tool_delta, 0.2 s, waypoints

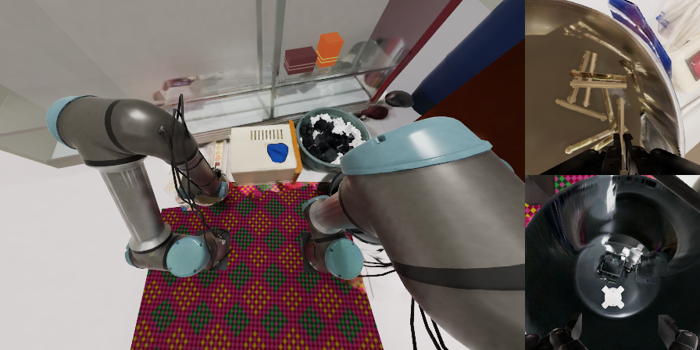R 582 653 151, 0 100 -1, 10 1 100, 87. L -291 906 323, 18 98 7, 52 -15 84, 6. Camera 747, -1 93 38, 100 1 0

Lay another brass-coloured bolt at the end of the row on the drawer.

R500500501500501500501 L491512433502500516494
